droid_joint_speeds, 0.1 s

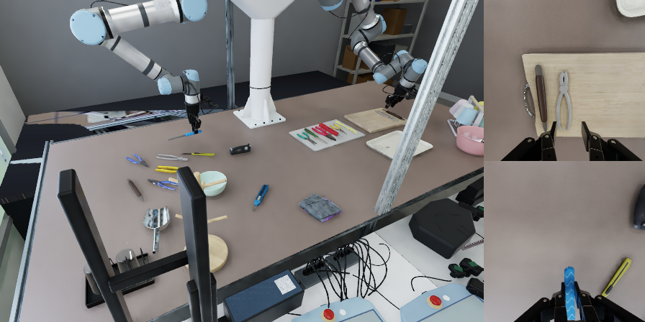R joints 3 -128 128 -47 93 -6, 138 -487 81, 1 -1 -100, 100 8 0, 19. L joints -69 -88 -92 -84 -137 -6, 401 732 93, -34 3 -94, -9 -100 0, 45. Camera 1445 -870 789, -74 38 -56, 45 89 0

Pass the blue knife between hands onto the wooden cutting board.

[0.28, 0.49, 0.32, -0.84, 0.22, -1.00, 1.00, 0.00, 0.00, 0.00, 0.00, 0.00, 0.00, 0.48]
